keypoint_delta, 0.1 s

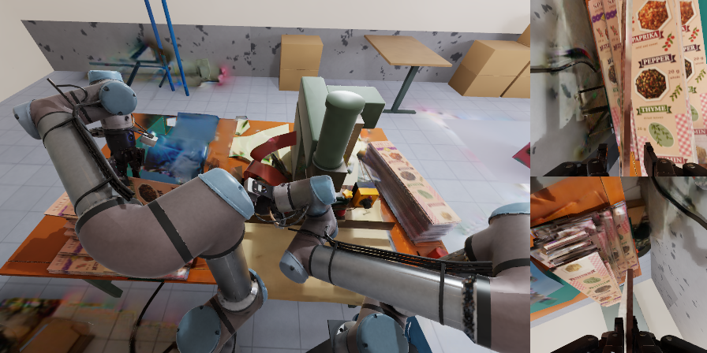R -112 559 382, -90 42 9, -25 -34 -91, 8. L -430 540 482, -2 93 -37, 27 36 89, 40. Camera 920, 1 73 68, 100 -2 0

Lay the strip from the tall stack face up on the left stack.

R500500500498497493502503508 L499503498499498496501502504
